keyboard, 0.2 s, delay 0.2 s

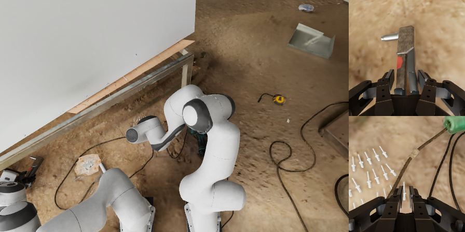R -125 1173 620, 22 83 51, 91 0 -41, 12. L -813 1179 348, -5 78 62, 94 25 -24, 42. Camera 1205, 0 85 53, 100 0 0

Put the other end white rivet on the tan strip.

R> f1 L> x42
